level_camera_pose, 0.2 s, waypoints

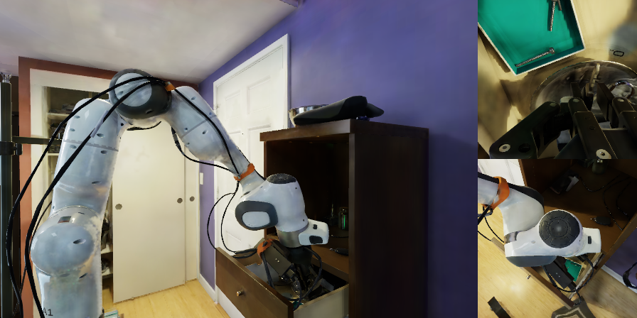R 196 375 657, 27 94 22, -41 -10 91, 22. Camera 511, 0 1 100, 100 0 0
R549594414527594522459490591022

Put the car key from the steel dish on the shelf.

R551595414527594522458491590022
